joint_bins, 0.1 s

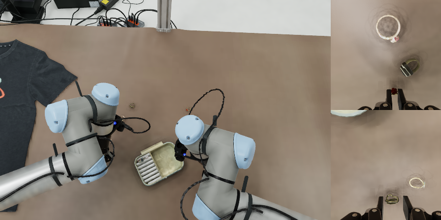R joints 27 -53 92 -113 104 -11, 360 -228 23, -11 -43 -90, 97 -25 0, 31. L joints -35 -132 -80 -66 -128 -21, 354 208 21, -48 25 -84, -47 -88 0, 12. Camera 211 -28 844, 40 -1 -92, 3 -100 3

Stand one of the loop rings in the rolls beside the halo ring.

128 128 127 129 128 128 91 128 128 129 127 128 128 35
